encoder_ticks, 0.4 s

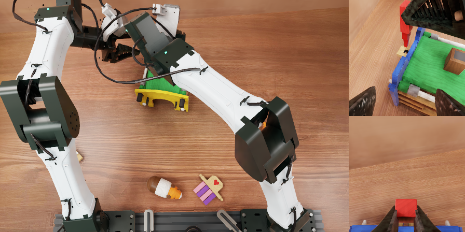R joints 41 128 112 -32 39 34, 504 40 185, 81 -12 -58, -17 -99 -2, 16. L joints 5 133 116 -63 60 78, 490 144 167, 17 -85 -51, -98 -20 0, 60. Camera 50 10 786, 33 3 -94, -1 -100 -4
2510,3509,3325,1682,2486,2438,16,2102,3567,3365,1334,2735,2935,60

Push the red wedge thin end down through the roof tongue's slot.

2514,3512,3319,1680,2493,2439,0,2102,3567,3365,1334,2735,2935,60
